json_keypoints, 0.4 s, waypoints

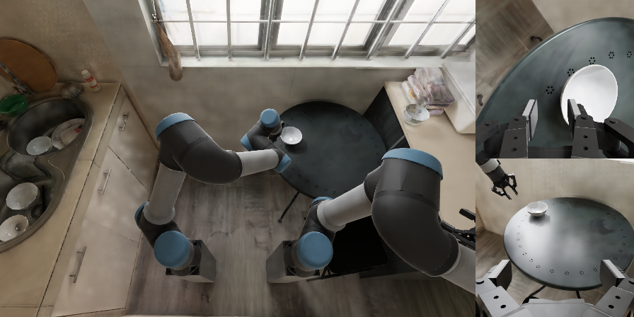R 84 -670 1085, 79 39 -47, 44 -90 0, 85. L 578 -179 837, 33 -26 -91, 72 -56 42, 30. Camera -132 14 1828, 50 1 -87, 1 -100 0
{"right": {"points": [-11.4, -716.9, 1142.0, 60.8, -623.3, 1085.6, 106.7, -717.6, 1085.3]}, "left": {"points": [538.3, -148.6, 945.7, 596.0, -193.3, 847.2, 560.3, -165.4, 826.3]}}

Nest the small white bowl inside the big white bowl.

{"right": {"points": [-11.5, -716.8, 1142.0, 60.6, -623.2, 1085.5, 106.6, -717.6, 1085.2]}, "left": {"points": [540.6, -191.0, 931.5, 596.6, -236.1, 832.2, 561.2, -207.1, 811.8]}}
